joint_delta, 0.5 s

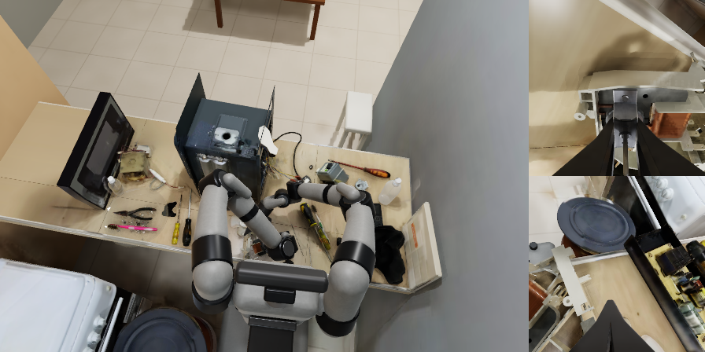R joints -65 9 -101 -68 14 -49 -44, 241 113 86, -63 51 -58, 37 86 35, 0. L joints -76 4 -118 -117 -25 60 -76, 215 28 46, 16 46 -87, -50 80 33, 15. Camera -123 33 1242, 46 3 -89, 9 -100 2

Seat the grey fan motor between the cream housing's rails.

R501500500501500500502500 L499501494497499500506514
